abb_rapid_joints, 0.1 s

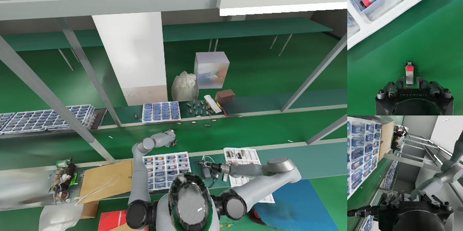R joints -137 -22 38 110 -49 -3 66, 321 -143 243, 32 95 3, -24 5 97, 32. L joints 159 85 -69 -56 43 -31 11, 640 5 -6, 26 -15 -95, 49 87 0, 28. Camera -65 42 1298, 64 -4 -77, -9 -100 -3
T_ROB_R: MoveAbsJ [-136.9,-21.8,37.6,110.0,-49.2,-2.9,65.5], vmax, fine, tool0;
T_ROB_R: g_MoveTo 31.7;
T_ROB_L: MoveAbsJ [158.9,84.9,-69.2,-55.6,43.2,-30.9,11.0], vmax, fine, tool0;
T_ROB_L: g_MoveTo 28.4;

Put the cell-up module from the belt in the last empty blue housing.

T_ROB_R: g_MoveTo 32.8;
T_ROB_L: MoveAbsJ [159.2,85.1,-69.1,-55.2,43.4,-30.7,10.9], vmax, fine, tool0;
T_ROB_L: g_MoveTo 29.4;
